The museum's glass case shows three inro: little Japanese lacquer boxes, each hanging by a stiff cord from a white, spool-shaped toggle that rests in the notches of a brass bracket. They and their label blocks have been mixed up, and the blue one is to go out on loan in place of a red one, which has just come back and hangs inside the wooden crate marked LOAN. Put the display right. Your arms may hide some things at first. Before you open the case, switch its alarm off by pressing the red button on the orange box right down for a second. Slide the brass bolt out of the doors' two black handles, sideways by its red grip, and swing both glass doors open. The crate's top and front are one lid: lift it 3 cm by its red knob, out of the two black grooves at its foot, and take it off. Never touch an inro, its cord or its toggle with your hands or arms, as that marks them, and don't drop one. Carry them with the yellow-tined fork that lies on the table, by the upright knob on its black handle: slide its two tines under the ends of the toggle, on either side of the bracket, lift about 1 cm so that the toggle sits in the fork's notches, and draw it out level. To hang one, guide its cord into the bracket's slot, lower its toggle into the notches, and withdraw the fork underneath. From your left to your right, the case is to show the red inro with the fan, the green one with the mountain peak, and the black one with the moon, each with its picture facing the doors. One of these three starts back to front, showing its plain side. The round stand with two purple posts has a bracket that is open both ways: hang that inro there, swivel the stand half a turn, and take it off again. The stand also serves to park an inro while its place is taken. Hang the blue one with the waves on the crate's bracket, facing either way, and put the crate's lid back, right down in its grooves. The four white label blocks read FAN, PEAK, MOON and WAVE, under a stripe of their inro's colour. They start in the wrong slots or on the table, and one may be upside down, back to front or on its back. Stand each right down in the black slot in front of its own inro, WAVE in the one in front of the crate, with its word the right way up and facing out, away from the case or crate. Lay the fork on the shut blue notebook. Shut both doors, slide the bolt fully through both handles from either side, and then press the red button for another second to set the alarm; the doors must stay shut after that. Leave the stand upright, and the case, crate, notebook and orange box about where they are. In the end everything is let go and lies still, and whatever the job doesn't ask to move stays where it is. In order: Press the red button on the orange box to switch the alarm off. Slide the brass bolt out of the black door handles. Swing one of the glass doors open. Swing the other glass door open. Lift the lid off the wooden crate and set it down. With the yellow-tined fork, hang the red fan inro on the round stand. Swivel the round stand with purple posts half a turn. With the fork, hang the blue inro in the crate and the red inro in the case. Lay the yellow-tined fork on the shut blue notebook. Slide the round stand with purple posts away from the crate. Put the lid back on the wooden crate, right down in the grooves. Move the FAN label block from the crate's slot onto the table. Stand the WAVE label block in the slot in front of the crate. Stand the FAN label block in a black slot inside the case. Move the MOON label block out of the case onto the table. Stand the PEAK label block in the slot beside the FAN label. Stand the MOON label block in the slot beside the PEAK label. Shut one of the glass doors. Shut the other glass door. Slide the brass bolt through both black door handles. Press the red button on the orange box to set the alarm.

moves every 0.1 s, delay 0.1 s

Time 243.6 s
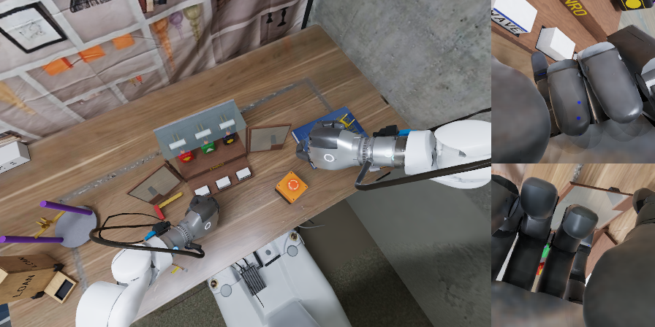C571 R545630312501567574600500498042e647594244 L466675281463558573589501545055e438616158

L505500507
L505500507500502500500
L506499507
L504499506
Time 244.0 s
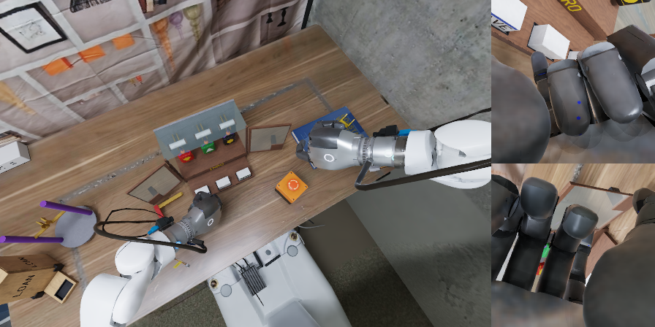C571 R545630312501567574600500498042e647594244 L468675283465558574590501543055e438617161

L502499503
hold
hold
hold
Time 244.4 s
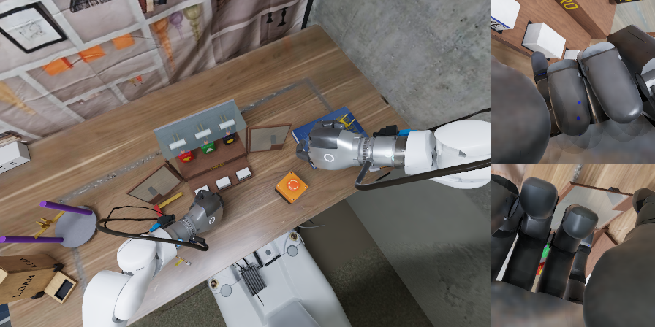C571 R545630312501567574600500498042e647594244 L469675284465558574591500542055e439617163

L496509507
L494516512501501500500
L496516510
L497513508
L497509509
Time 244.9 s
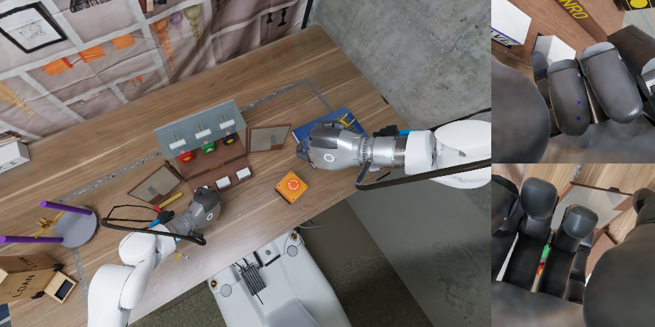C571 R545630312501567574600500498042e647594244 L467680288465557574591500542055e440617165

L497507509
L498506508
L498505507
L499504506
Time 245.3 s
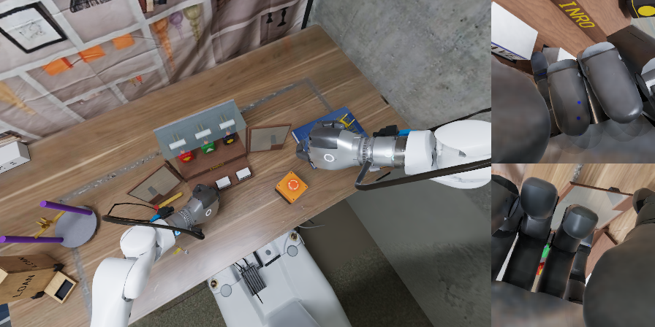C571 R545630312501567574600500498042e647594244 L465683291465557574591500542055e441617169

L499504506
L499503505
L500501502500500500495
L500500500500500500495
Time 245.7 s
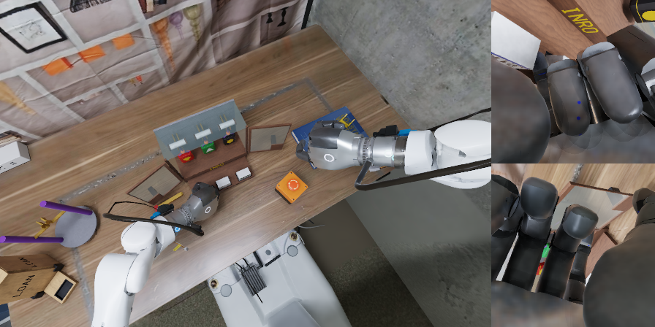C571 R545630312501567574600500498042e647594244 L464685292465558574591500542054e441617170

L501500499500500500495
L500500499
L500500499500500500460
L501500499500500500460
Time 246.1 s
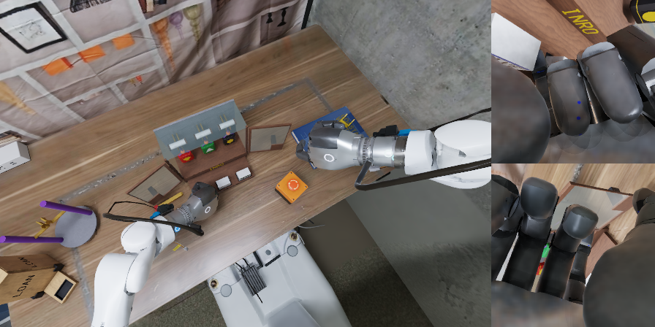C571 R545630312501567574600500498042e647594244 L464685292465557574591500542044e441617170

L499500499500500500463
L500500499500500500463
L500500499500500500463
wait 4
L500499501
L500497503
L499494503
L499492504
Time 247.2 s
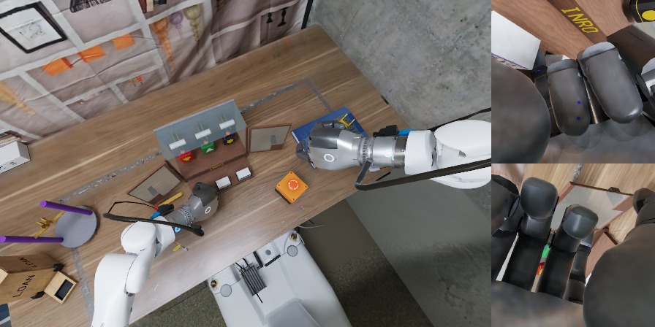C571 R545630312501567574600500498042e647594244 L464685292465558574591501542041e441617170

L499482501
L499473499
L488475491501496500490
L478483484501491500490
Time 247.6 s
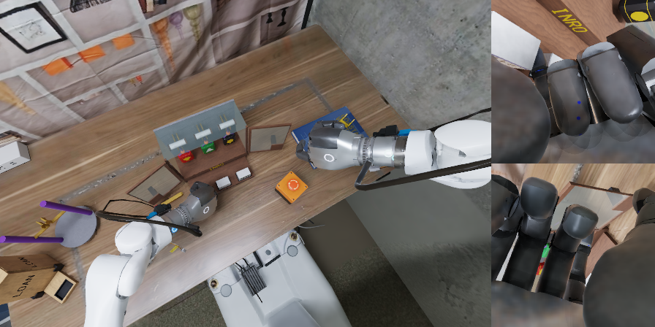C571 R545630312501567574600500498042e647594244 L464678291465558573590501543041e440616169

L475492480501491500490
L476495479500491500490
L474495479500490500490
L471495478501490501490
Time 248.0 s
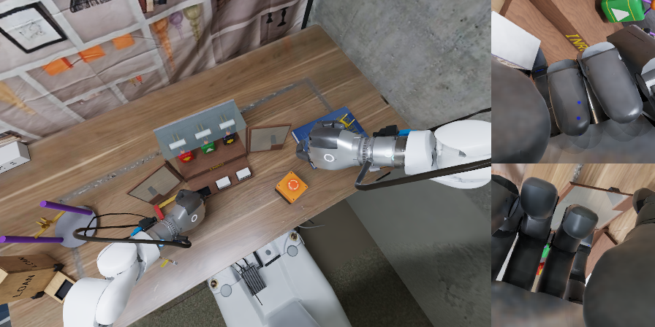C571 R545630312501567574600500498042e647594244 L454675283455558568584501554041e437615159

L482497487501494501490e494493482
L483497487501495500490e494492484
L479497484501493500490
L471498478500491500490
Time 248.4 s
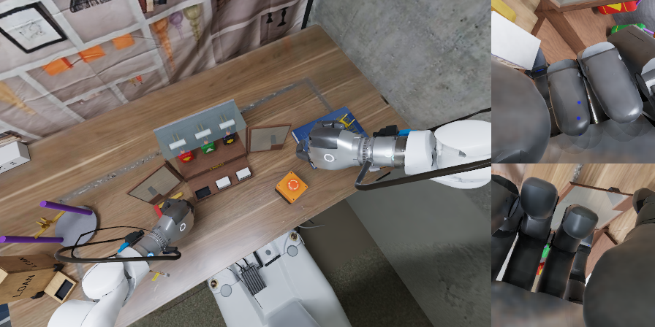C571 R545630312501567574600500498042e647594244 L445675276448558563578501562041e435613150

L482498487500494500490
L481497488501494500490
L477497484501493500490
L469499478500492501490
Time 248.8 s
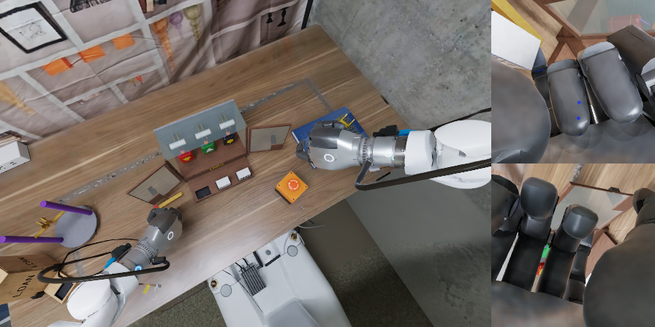C571 R545630312501567574600500498042e647594244 L436675269443558558572501570041e435611143

L481498487500495500490
L482499488501495500490
L477499484501494500490
L469501478500493500490e496483481
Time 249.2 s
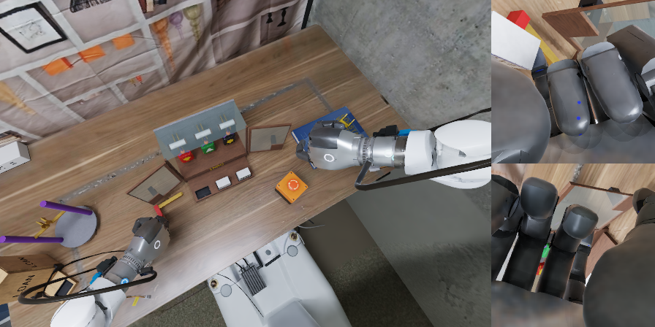C571 R545630312501567574600500498042e647594244 L428674262438558553566501575041e434608136

L479499487500495500490e496487489
L478500486500495501490
L476501483501495500490
L468501478500494500490
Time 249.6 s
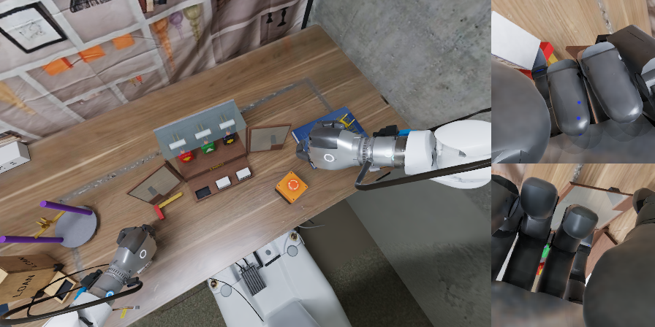C571 R545630312501567574600500498042e647594244 L418675256434557549560502580041e433603131

L479500486500496500490
L479500487500496500490
L476500484501496500490
L467501478501494500490
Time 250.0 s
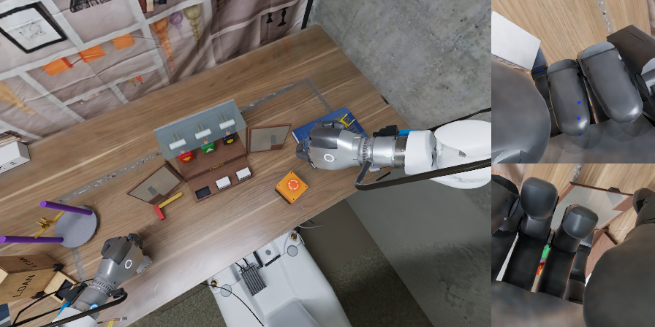C571 R545630312501567574600500498042e647594244 L409675249431557545556502583041e433600126

L479500486500496500490e504502492
L479501486500497500490e505504493
L475499484501497499490
L465500478501496500490
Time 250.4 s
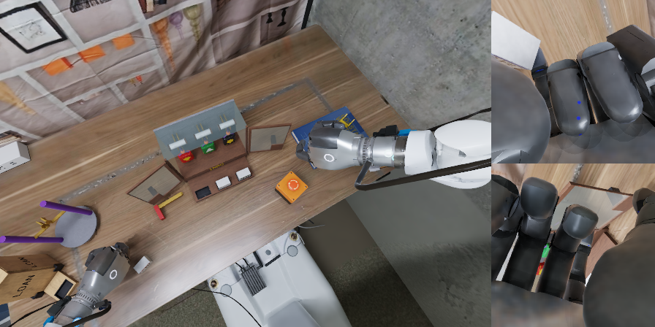C571 R545630312501567574600500498042e647594244 L401676242430558542552501586041e434598123

L477499486500497501490
L478500486500497501490
L474499483e504504495
L466500478501497500490e504504495
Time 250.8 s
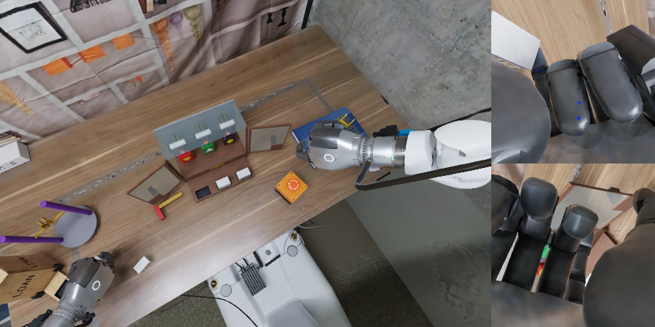C571 R545630312501567574600500498042e647594244 L391676236428557540549502587041e434596121

L478499486501497499490
L479498486
L475498483501499500490
L465499477e501501499
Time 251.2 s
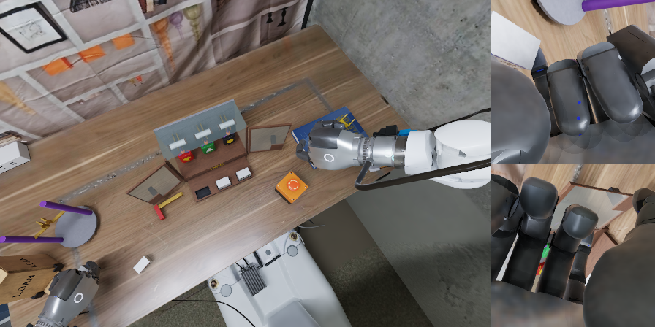C571 R545630312501567574600500498042e647594244 L382676229428558539548501588041e435596119

L477500485e502505500
L481499488
L481497489
L477498486
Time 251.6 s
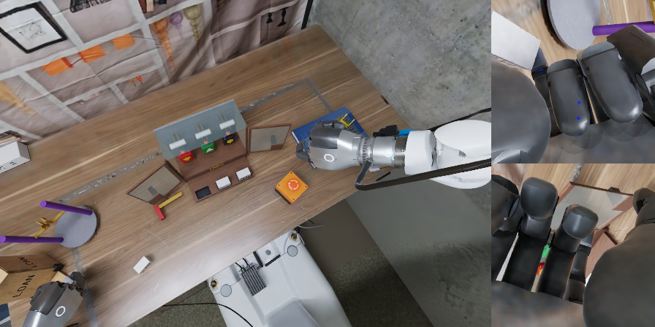C571 R545630312501567574600500498042e647594244 L374676223428558538547501588041e435597119

L481499489
L487500491
L492504495
L495507498e502509503
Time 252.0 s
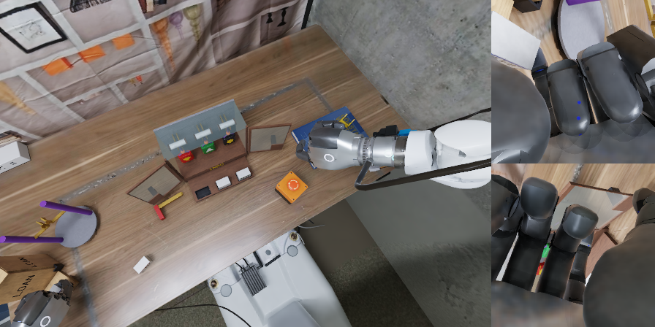C571 R545630312501567574600500498042e647594244 L368676218427557538546501589041e435596120

L498508500e503511503
L500508500
L498506501
L498507500
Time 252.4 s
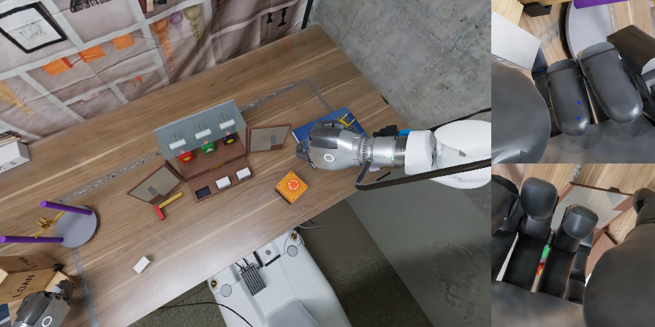C571 R545630312501567574600500498042e647594244 L367679217427557538546501589041e435599121

L499506500
L500503501
hold
hold
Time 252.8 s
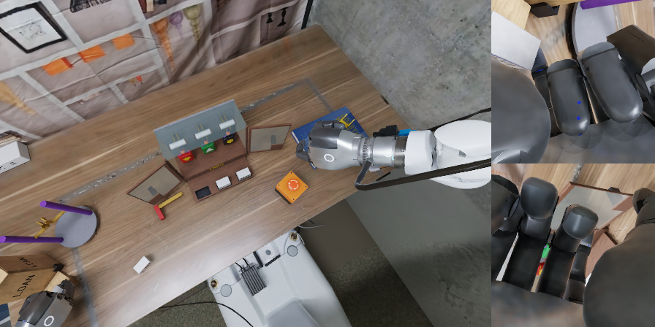C571 R545630312501567574600500498042e647594244 L366680217427557537546501589041e435600122

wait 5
L500504500499499500490
L500507499498499499490
L500508499
L500507499
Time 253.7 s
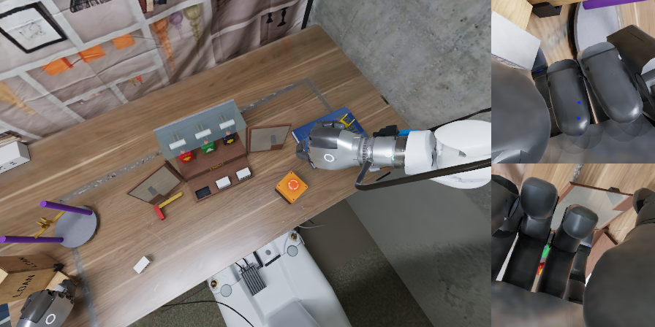C571 R545630312501567574600500498042e647594244 L366682218427558536546502589041e435601123

L500507500
L500506500
L500506500
L500508499
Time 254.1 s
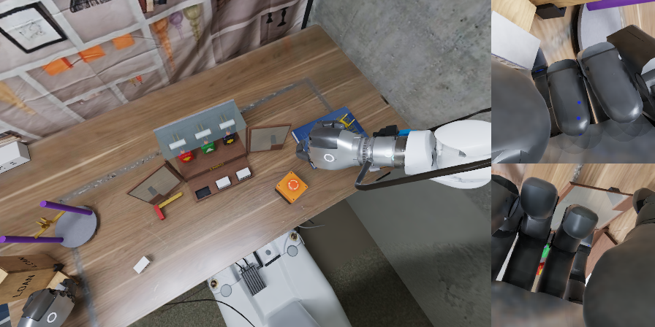C571 R545630312501567574600500498042e647594244 L366683218427558537546501589041e435602124

L501508499
L502506498
L502503498
L502503498
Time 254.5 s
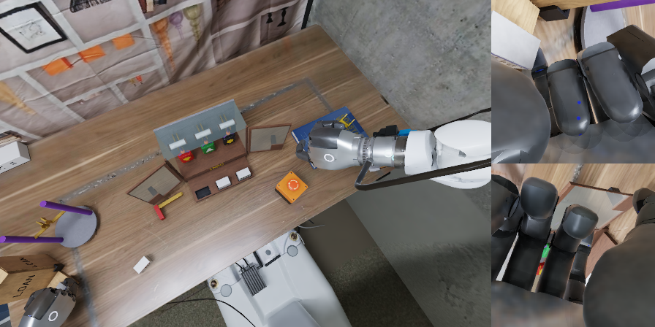C571 R545630312501567574600500498042e647594244 L365685218427558536545502589041e435602125

L502502499
L502502499
L502502499
L502502499
L501502499
L501502499
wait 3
L500500501500500500516
L499499502500500500516
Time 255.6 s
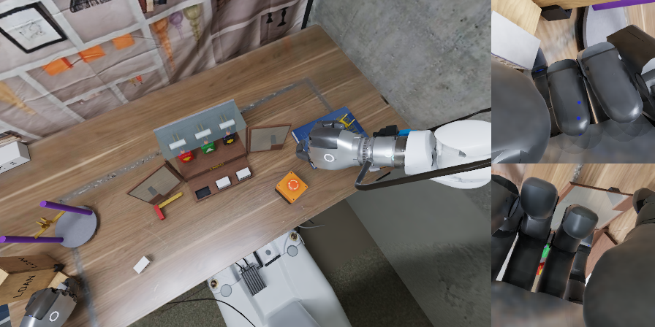C571 R545630312501567574600500498042e647594244 L366685218427558536546502589041e435602125

L499499502500500500515
L498498502
L497497501
L497497501
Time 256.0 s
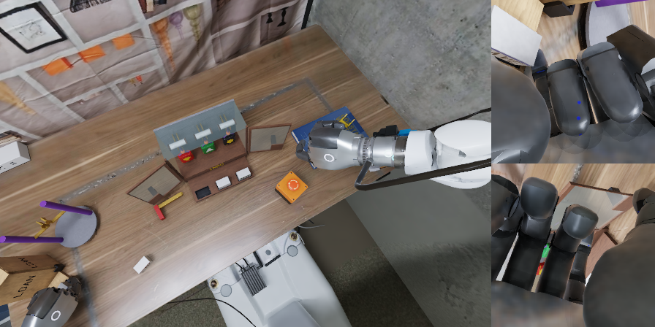C571 R545630312501567574600500498042e647594244 L366686218428559536546502589050e435603125

L497496501
L497496502
L497497501
L498498501
L498498501
L498498501
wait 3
L508490496
L517480491
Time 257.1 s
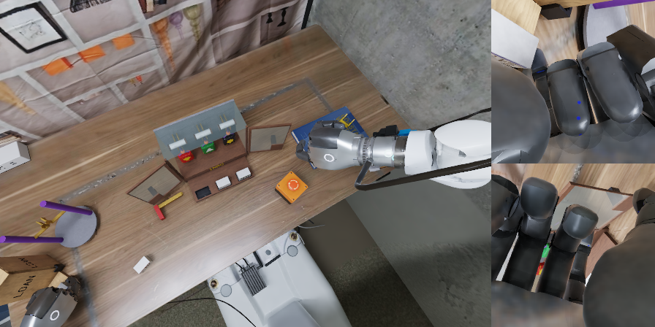C571 R545630312501567574600500498042e647594244 L366685218427558536545502589050e435602124

L526477492
L531481493500502500500
L536489501500504500510
L538497506500504500510
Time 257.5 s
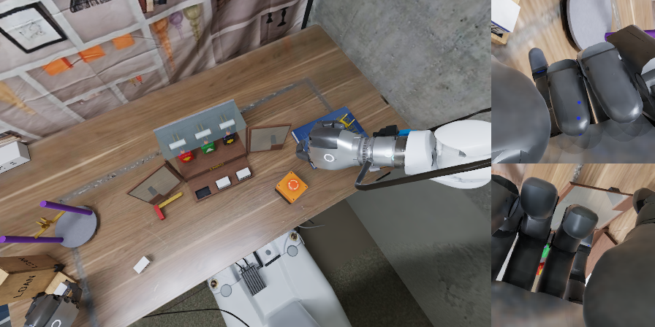C571 R545630312501567574600500498042e647594244 L375677216427558537546502589052e438597115

L540500510500504499506
L541502509500504499500
L540501510501505499500
L540501509501505499500
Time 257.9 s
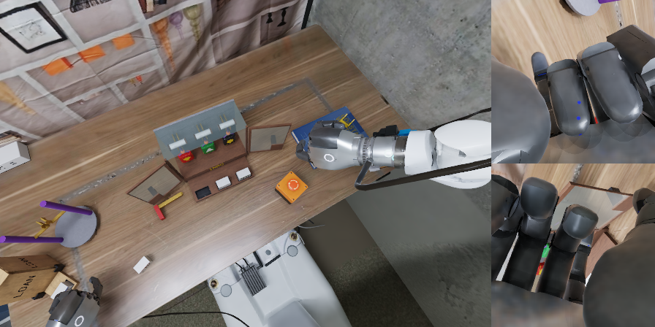C571 R545630312501567574600500498042e647594244 L389676219429557540551502586059e441597110

L539501509500504499500
L540501510500504499500
L541501510500504499500
L541502509500504499500
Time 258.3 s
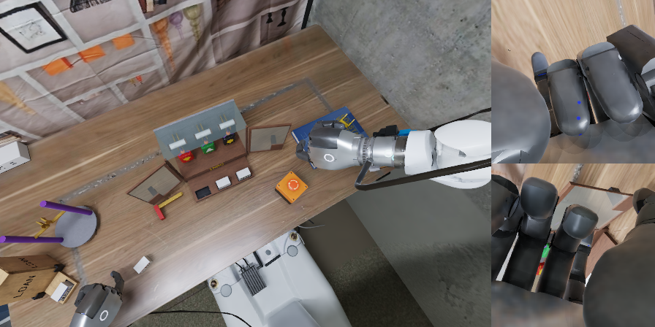C571 R545630312501567574600500498042e647594244 L402676223431557544555501584059e443598107

L542503508500504499500
L539503508500504498500
L528503505500503498500
L522502504500503499500
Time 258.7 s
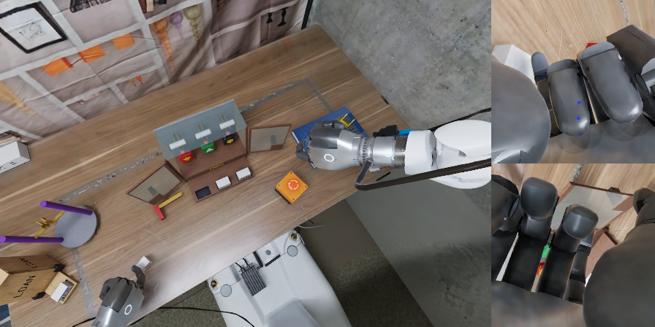C571 R545630312501567574600500498042e647594244 L416676227433557548559501581059e444599106

L521502503
L521502503
L518503502500502499500e498497500
L515503502e498496501
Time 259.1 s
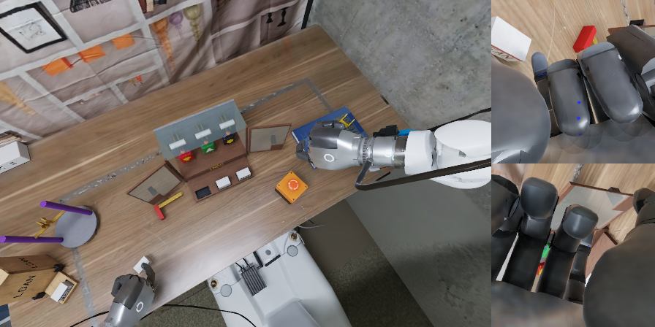C571 R545630312501567574600500498042e647594244 L422676229434557549560500580060e445599106

L513503501
L512502501
L512501501499502499500
L512501501
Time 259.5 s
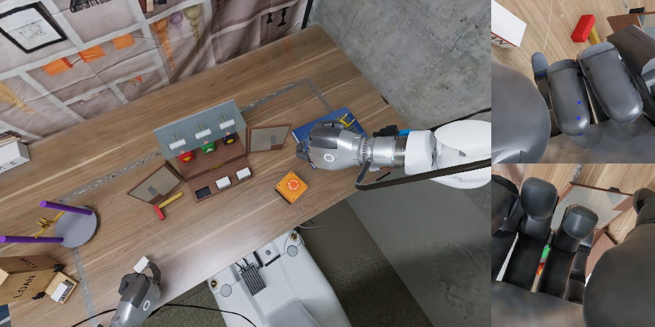C571 R545630312501567574600500498042e647594244 L426677229435557550561501579060e444598106

L511501501
L508501501
L505502500
L503501500
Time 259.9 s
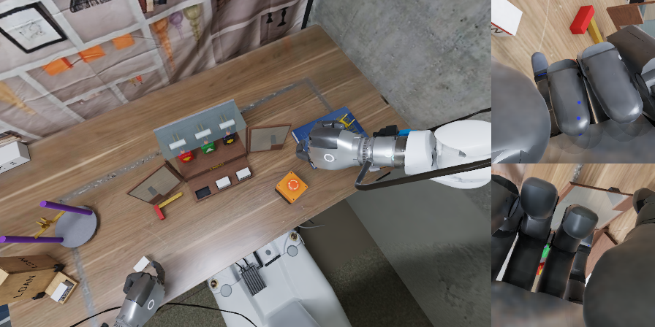C571 R545630312501567574600500498042e647594244 L428677230435557551562501578060e444598107

L503501499
L502501499
L503501499
L502501499
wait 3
L495510504
L490518508
L489516507
L491512506
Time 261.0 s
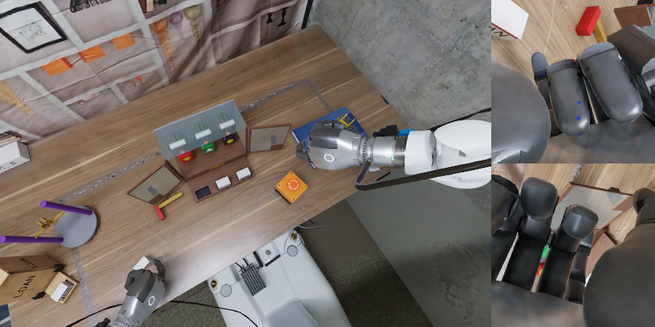C571 R545630312501567574600500498042e647594244 L427681231436558551562500578060e443600109

L491510507
L491509507
L492507506
L493505505
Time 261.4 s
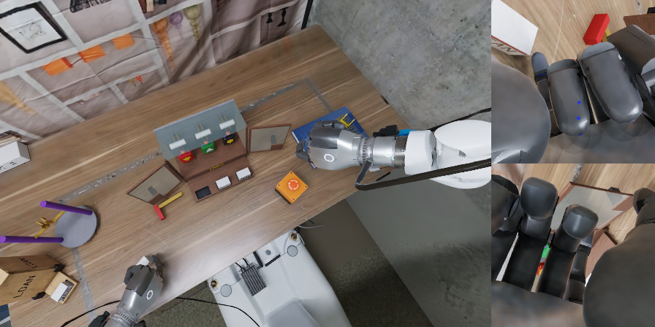C571 R545630312501567574600500498042e647594244 L424685234436558551562501578060e442602112

L493504505
L493504505
L495503504
L498502502501500500492
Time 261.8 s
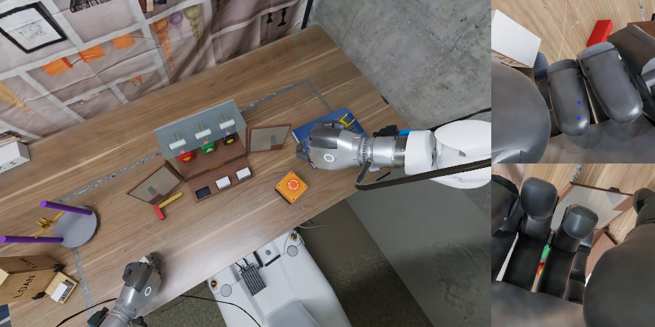C571 R545630312501567574600500498042e647594244 L422686235436558551562501578060e441603114

L501501501501500500492
L501501500500500500489
L502501499500500500493
L501500499500500500460
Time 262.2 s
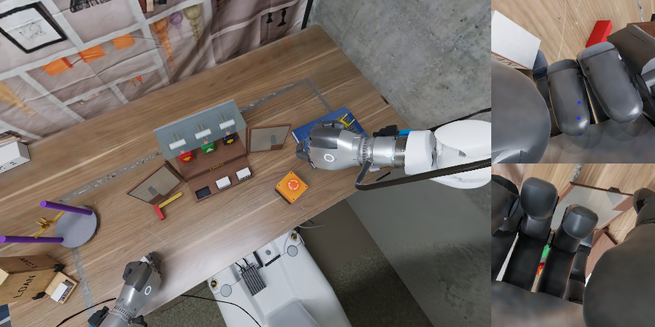C571 R545630312501567574600500498042e647594244 L422687236436558551563500578048e441604115

L500500499500500500460
L499500500500500501463
L499500501500500501463
L499499501500500500463
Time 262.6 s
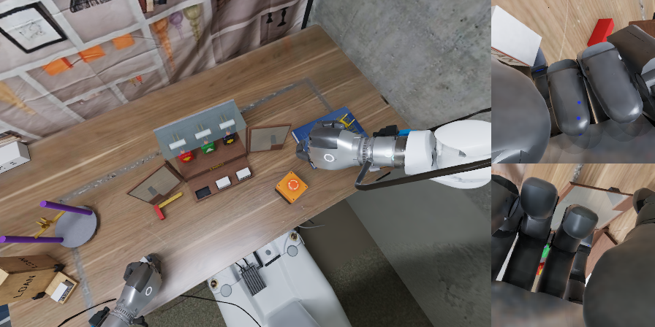C571 R545630312501567574600500498042e647594244 L422687235436558551563500578041e441603114

L500500500
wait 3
L500485500
L500470500
L507472514501503501490
L516483525501506502490
